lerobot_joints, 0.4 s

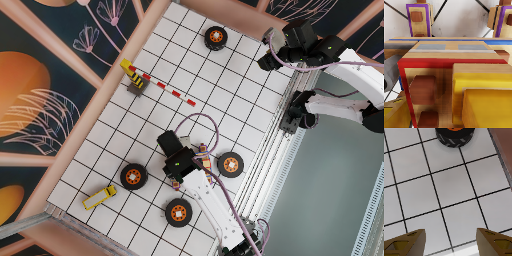R joints -19 54 51 -52 -1 -1, 240 -379 182, 54 -16 -83, -29 -96 0, 47. L joints -29 113 107 -86 -1 26, 325 132 159, -1 3 -100, -82 -57 0, 63. Camera 302 123 924, 8 -16 -98, -89 -46 0
{"right_j1.pos": -18.5, "right_j2.pos": 54.5, "right_j3.pos": 50.8, "right_j4.pos": -51.5, "right_j5.pos": -1.4, "right_j6.pos": -1.0, "right_grip.pos": 51, "left_j1.pos": -28.8, "left_j2.pos": 113.2, "left_j3.pos": 107.4, "left_j4.pos": -85.5, "left_j5.pos": -0.8, "left_j6.pos": 26.3, "left_grip.pos": 68}

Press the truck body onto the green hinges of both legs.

{"right_j1.pos": -18.5, "right_j2.pos": 54.5, "right_j3.pos": 50.8, "right_j4.pos": -51.5, "right_j5.pos": -1.4, "right_j6.pos": -1.0, "right_grip.pos": 51, "left_j1.pos": -28.6, "left_j2.pos": 111.8, "left_j3.pos": 105.9, "left_j4.pos": -83.9, "left_j5.pos": -0.5, "left_j6.pos": 27.3, "left_grip.pos": 55}
